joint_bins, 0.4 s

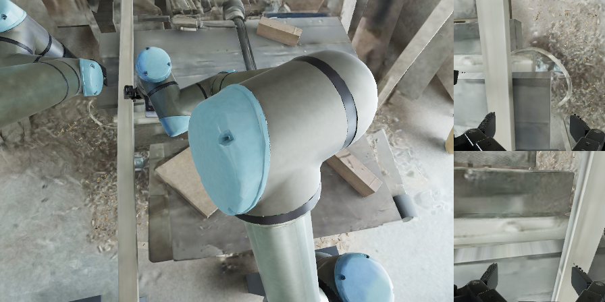R joints 111 -53 101 -164 -91 23, 625 72 57, 40 15 -91, 0 99 16, 87. L joints 78 -59 100 -145 -103 -10, 671 236 90, 18 -26 -95, 7 97 -25, 88. Camera 66 1 799, 41 -17 -90, -19 -98 10

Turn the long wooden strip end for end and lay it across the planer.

135 124 140 116 121 135 255 127 138 110 143 130 130 255
